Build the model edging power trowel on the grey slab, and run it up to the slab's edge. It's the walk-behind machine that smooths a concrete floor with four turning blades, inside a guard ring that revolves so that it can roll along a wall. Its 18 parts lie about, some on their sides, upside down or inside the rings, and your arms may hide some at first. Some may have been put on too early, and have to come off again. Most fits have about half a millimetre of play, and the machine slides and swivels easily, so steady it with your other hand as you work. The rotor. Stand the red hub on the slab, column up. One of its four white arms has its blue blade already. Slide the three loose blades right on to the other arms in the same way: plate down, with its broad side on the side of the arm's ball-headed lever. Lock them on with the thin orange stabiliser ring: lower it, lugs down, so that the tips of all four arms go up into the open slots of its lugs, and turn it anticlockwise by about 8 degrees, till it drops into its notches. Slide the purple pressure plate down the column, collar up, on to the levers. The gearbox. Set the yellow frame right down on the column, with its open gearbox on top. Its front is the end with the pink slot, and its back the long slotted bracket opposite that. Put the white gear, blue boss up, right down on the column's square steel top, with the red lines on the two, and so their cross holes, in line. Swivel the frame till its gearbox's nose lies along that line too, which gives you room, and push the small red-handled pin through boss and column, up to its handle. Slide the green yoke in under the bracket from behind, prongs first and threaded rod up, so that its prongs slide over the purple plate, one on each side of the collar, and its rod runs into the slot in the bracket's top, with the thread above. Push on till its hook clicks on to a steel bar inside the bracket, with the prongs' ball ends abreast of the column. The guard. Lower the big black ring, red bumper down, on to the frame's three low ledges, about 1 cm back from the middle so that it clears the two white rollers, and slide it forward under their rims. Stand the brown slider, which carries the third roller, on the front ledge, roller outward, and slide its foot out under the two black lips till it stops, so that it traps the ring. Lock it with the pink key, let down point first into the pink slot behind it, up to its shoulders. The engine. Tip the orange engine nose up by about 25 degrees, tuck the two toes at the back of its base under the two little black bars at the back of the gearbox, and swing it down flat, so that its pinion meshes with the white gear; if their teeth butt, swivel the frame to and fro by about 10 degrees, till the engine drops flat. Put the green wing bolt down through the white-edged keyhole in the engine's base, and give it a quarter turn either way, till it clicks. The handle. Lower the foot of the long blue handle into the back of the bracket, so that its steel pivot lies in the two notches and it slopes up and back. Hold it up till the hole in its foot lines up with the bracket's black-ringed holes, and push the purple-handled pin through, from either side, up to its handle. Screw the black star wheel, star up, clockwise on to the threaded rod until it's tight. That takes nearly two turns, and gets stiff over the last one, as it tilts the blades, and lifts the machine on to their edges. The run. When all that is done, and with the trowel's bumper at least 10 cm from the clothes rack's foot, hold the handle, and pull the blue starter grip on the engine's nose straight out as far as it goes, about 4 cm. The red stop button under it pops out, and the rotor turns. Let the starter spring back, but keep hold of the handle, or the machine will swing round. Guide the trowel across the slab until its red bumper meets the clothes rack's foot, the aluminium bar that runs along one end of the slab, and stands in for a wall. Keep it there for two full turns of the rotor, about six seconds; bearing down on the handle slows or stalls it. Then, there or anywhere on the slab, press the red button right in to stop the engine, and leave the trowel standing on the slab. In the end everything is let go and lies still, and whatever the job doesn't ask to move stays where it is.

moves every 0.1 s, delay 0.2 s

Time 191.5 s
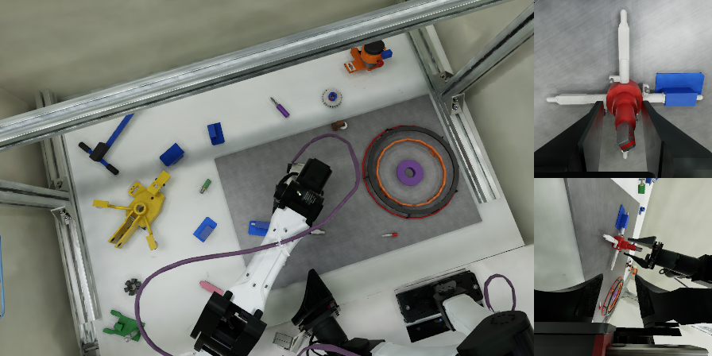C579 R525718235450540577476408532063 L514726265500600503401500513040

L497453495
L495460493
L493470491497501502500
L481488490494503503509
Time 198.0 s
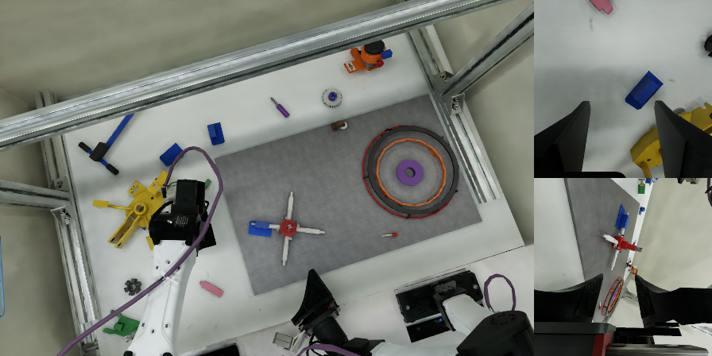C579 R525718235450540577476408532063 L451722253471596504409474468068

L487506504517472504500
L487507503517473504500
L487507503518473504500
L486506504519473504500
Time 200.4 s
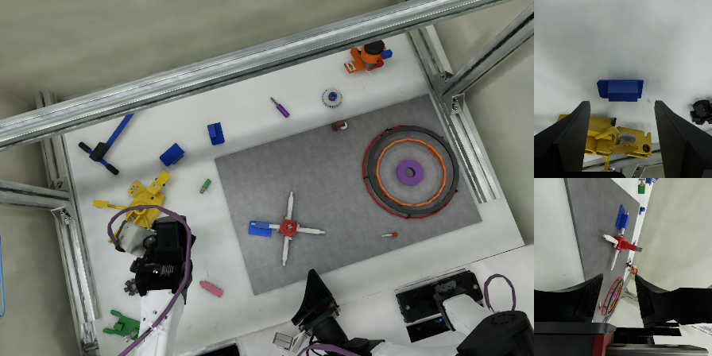C579 R525718235450540577476408532063 L441727250455587521459501409068

hold
hold
hold
hold
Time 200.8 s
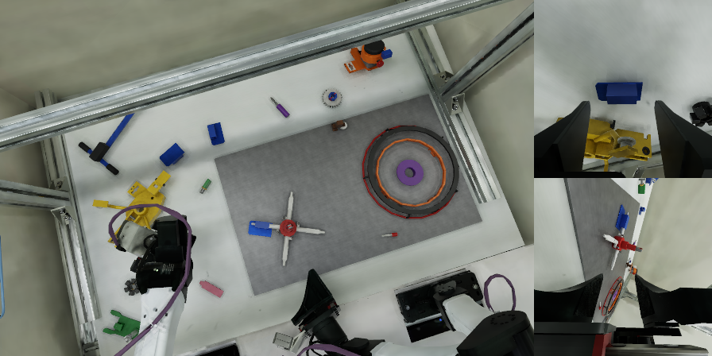C579 R525718235450540577476408532063 L441728250455587520459500409068

L498504502
L495509503
L496508503
L496510503
L497511502
L497513501
L497514499
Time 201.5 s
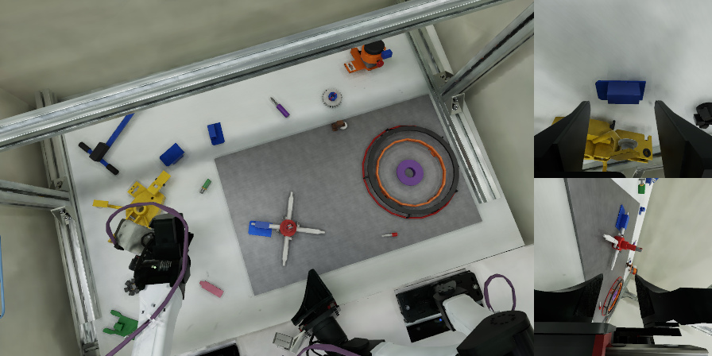C579 R525718235450540577476408532063 L439729251454587520460501408068

L499511499
L499510500
L499510500
L499511500
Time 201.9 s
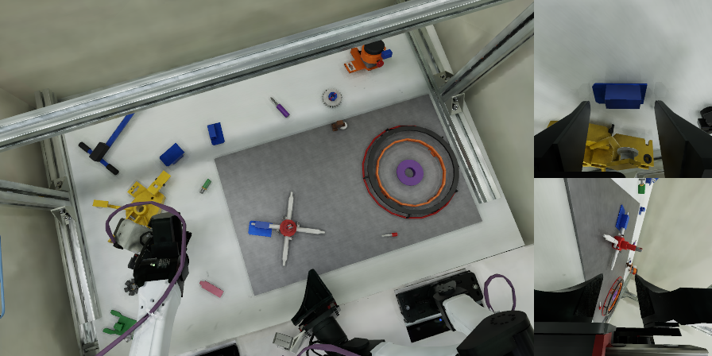C579 R525718235450540577476408532063 L438732252454587520461500408068

L500509498
L502507498
L503505498
L504504498
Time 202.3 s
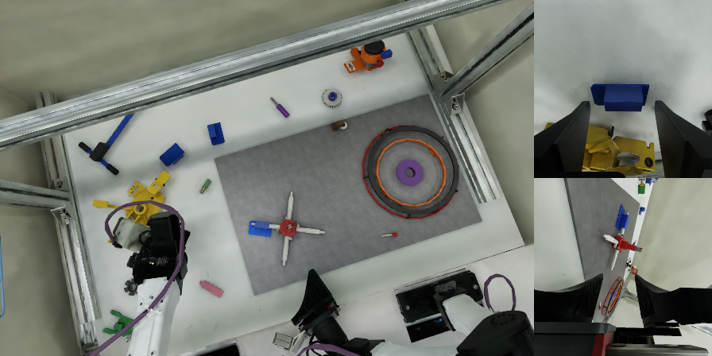C579 R525718235450540577476408532063 L437734252454586520461500408068

L504504497
L504505497
L504504497
L504503498
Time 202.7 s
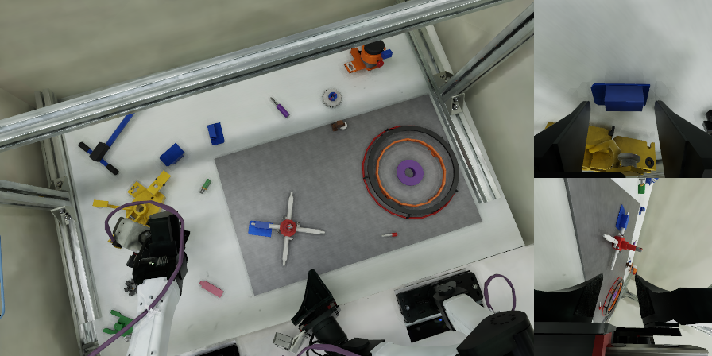C579 R525718235450540577476408532063 L436734252454586520460500408068

L503501500
hold
hold
hold
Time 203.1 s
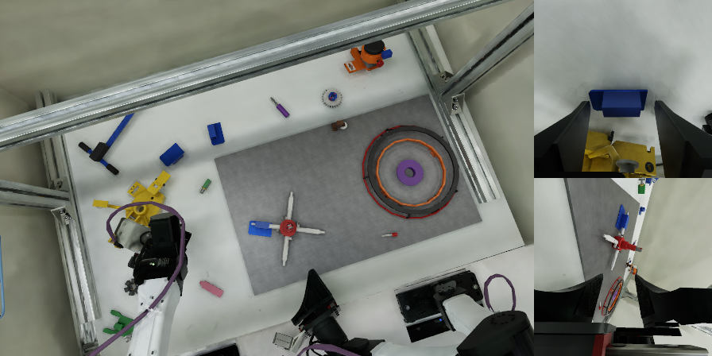C579 R525718235450540577476408532063 L437735252455587520459500409068

L500500500501500501460
L500500500501500501460
L499500500500500501460
L499499500500500500466
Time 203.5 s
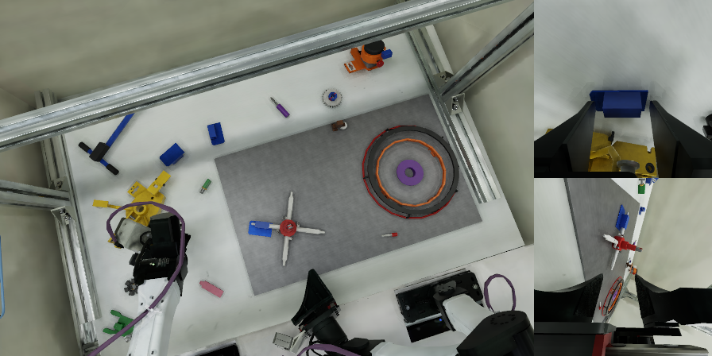C579 R525718235450540577476408532063 L437735252455587520459500409046

L499499500500500500466
L499499500500500501466
hold
hold
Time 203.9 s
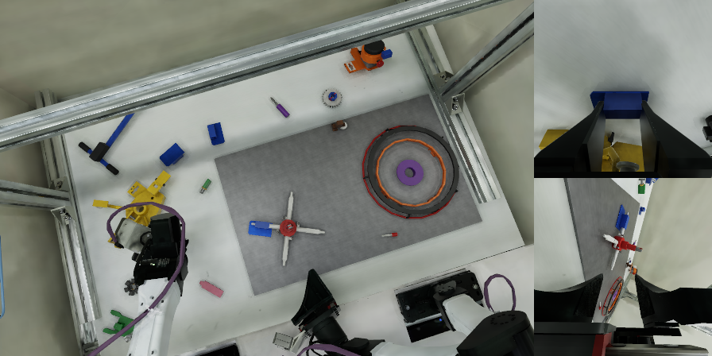C579 R525718235450540577476408532063 L437735252455587520459500409035

L499499500
hold
hold
hold
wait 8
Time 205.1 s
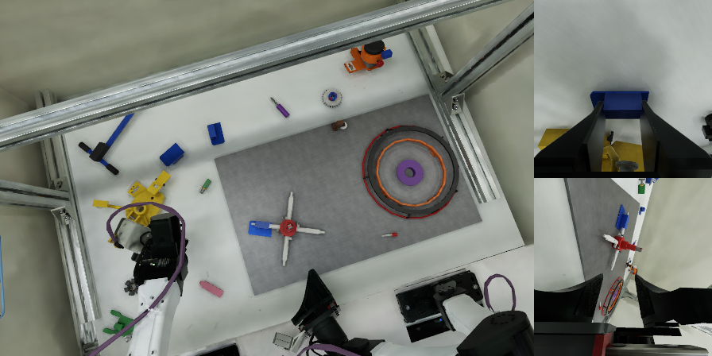C579 R525718235450540577476408532063 L437735252455587520459500409035

L500496500
L500492500
L501487500
L501481501
L508473502501504499490
L515466505503508500490
L528460505502515500490
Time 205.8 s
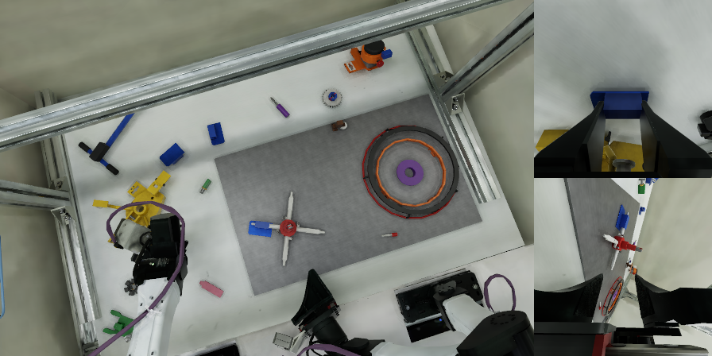C579 R525718235450540577476408532063 L437734251455587518459498409035

L537457504501521499490
L543457503500525499490
L546459501499526499490
L548463499498527498490
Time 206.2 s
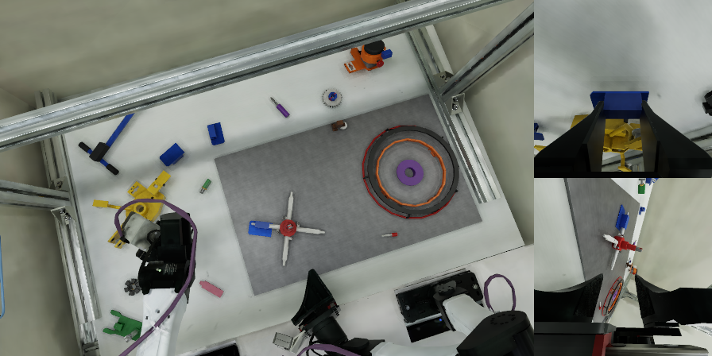C579 R525718235450540577476408532063 L445723253457586527446499416035

L549465499498528498490
L548469499498528497490
L547471499499527497490
L536478498499520497490
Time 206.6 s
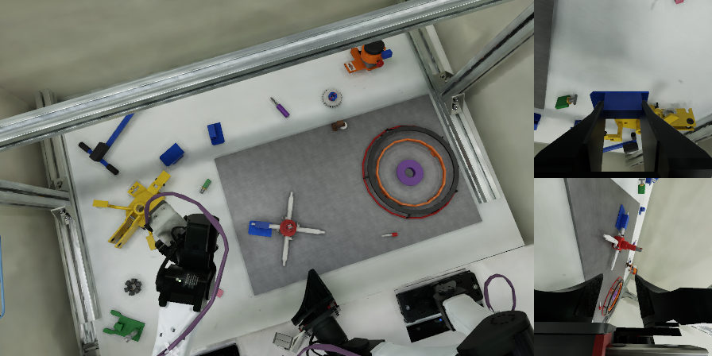C579 R525718235450540577476408532063 L458713254464586537426498433035

L536479499499521497490
L539479500499522497490
L533481501500519497490
L538482502500521497490
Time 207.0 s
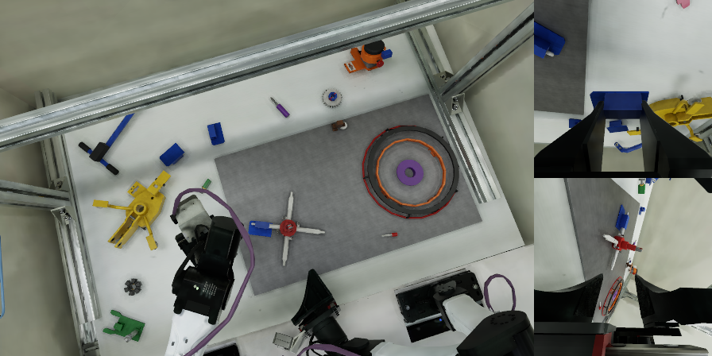C579 R525718235450540577476408532063 L469707254473586543413497451035

L540485501499523497490
L548485501499526497490
L553486503499529497490
L553491503498529497490
